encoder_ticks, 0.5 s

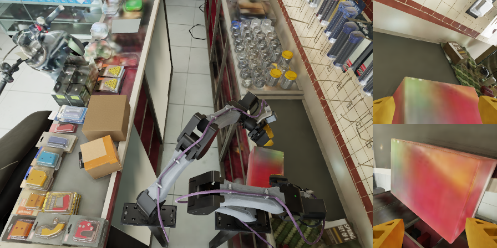R joints -91 39 28 -67 -41 4, 106 -289 99, 65 -17 -74, -75 -6 -65, 51. L joints -41 143 117 -32 72 23, 303 -298 116, -51 -82 -26, -78 32 53, 71. Camera -178 43 926, 55 1 -83, 5 -100 2
1013,2492,2366,1284,1583,2091,51,1577,3673,3382,1680,2869,2315,71

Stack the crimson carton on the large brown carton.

1058,2682,2304,1364,1593,1929,50,1578,3804,3452,1551,2869,2461,72
